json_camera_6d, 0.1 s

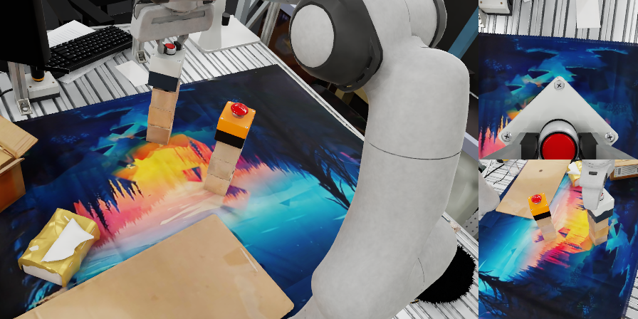R -161 -262 954, -24 70 67, 73 -33 60, 30. Camera 789, 23 -69 -68
{"arm": {"position": [-0.161, -0.262, 0.954], "rotation": [-0.646, -0.631, 0.429, 0.725, -0.332, 0.603], "gripper": 0.030}}

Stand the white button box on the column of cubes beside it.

{"arm": {"position": [-0.160, -0.262, 0.954], "rotation": [-0.646, -0.632, 0.428, 0.725, -0.334, 0.602], "gripper": 0.022}}
